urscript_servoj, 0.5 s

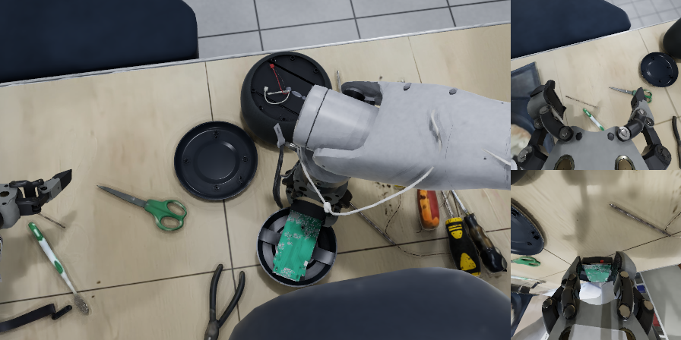R joints 44 -76 -48 -97 122 56 12, 364 -71 64, -12 7 -99, -49 -87 0, 56. L joints 79 -52 -111 -124 36 -4 -77, 455 346 165, 76 -22 -61, -26 -96 2, 121. Camera 176 47 856, 31 -4 -95, -14 -99 0
servoj([0.7727, -1.3335, -0.8337, -1.6959, 2.1230, 0.9764, 0.2015]) # right
rq_move(137) # right
servoj([1.3875, -0.9059, -1.9315, -2.1672, 0.6256, -0.0730, -1.3421]) # left
rq_move(0) # left

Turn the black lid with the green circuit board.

servoj([0.8475, -1.3876, -0.9937, -1.7677, 2.4520, 0.8181, 0.0384]) # right
rq_move(190) # right
